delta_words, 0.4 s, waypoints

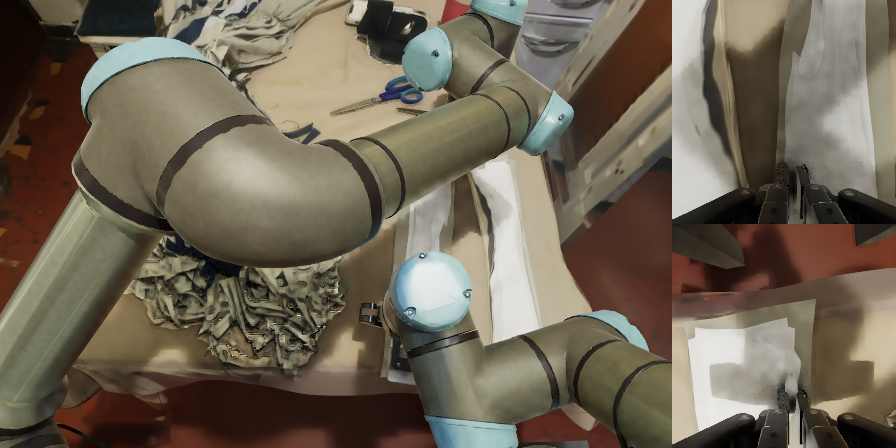R 110 726 214, 3 98 18, -99 0 15, 8. L 226 729 512, -3 98 -22, -99 0 12, 9. Camera 751, 1 88 47, 100 -2 0

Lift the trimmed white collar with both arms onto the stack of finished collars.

R right 0 tipaway 0 close 8 L right 0 close 8
